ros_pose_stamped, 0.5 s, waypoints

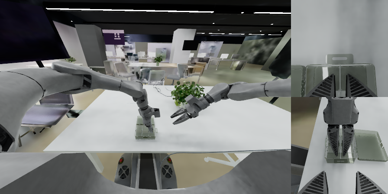R 187 -196 166, 2 71 -71, 100 -3 0, 52. L 193 -43 39, 0 -26 -97, -100 3 0, 19. Base. Camera -240 24 601, 87 -2 -50, -2 -100 2
right_pose: {position: {x: 0.1866, y: -0.1960, z: 0.1662}, orientation: {x: -0.663, y: -0.643, z: -0.274, w: 0.267}}
right_gripper: {position: 0.0516}
left_pose: {position: {x: 0.1927, y: -0.0430, z: 0.0391}, orientation: {x: 0.691, y: -0.711, z: 0.092, w: 0.092}}
left_gripper: {position: 0.0186}
base: {forward: 0.0000, left: 0.0000, turn_left: 0.000}

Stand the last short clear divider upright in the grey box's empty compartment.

right_pose: {position: {x: 0.1867, y: -0.1960, z: 0.1661}, orientation: {x: -0.664, y: -0.643, z: -0.274, w: 0.267}}
right_gripper: {position: 0.0513}
left_pose: {position: {x: 0.1928, y: -0.0443, z: 0.0958}, orientation: {x: 0.691, y: -0.711, z: 0.092, w: 0.093}}
left_gripper: {position: 0.0200}
